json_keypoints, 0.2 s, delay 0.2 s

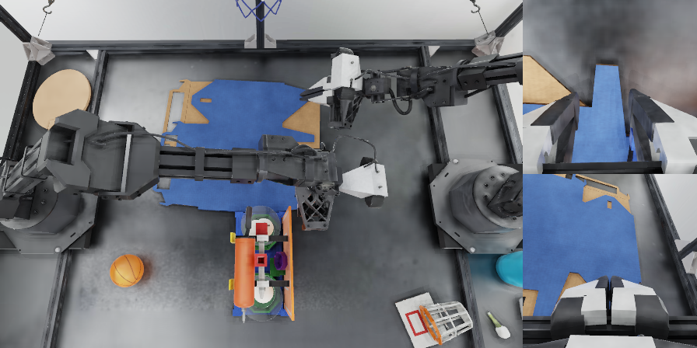R 237 -92 78, 22 79 -57, 95 -5 30, 0. L 12 -95 34, 0 -1 -100, -100 -2 0, 37. Camera -127 0 688, 29 1 -96, 0 -100 -1
{"right": {"points": [210.9, -187.1, 146.5, 227.6, -91.9, 74.7, 246.7, -92.9, 80.6]}, "left": {"points": [11.1, -93.6, 154.2, -17.0, -95.8, 34.1, 40.2, -94.7, 34.3]}}

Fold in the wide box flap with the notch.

{"right": {"points": [210.7, -205.0, 117.4, 211.3, -103.9, 52.1, 231.2, -105.4, 53.0]}, "left": {"points": [9.0, -93.9, 151.8, -20.4, -95.9, 31.9, 37.6, -95.1, 31.7]}}
